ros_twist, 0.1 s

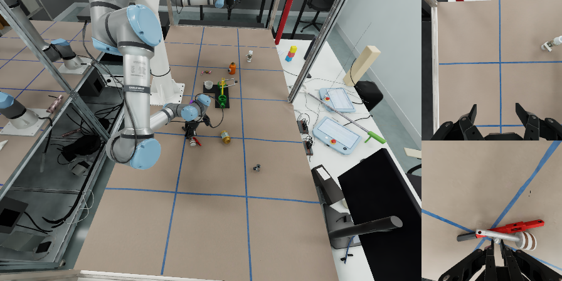R 218 -425 23, -37 -20 -91, 48 -87 -1, 19. L 478 843 246, 0 4 -100, -2 -100 -4, 87. Camera 402 -1118 1009, -2 56 -83, 100 6 1

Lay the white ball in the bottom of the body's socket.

right_twist: {linear: {x: 0.001, y: 0.004, z: 0.043}, angular: {x: 0.00, y: 0.00, z: 0.00}}
right_gripper: {position: 0.000}
left_twist: {linear: {x: 0.000, y: 0.000, z: 0.000}, angular: {x: 0.00, y: 0.00, z: 0.00}}
left_gripper: {position: 0.087}
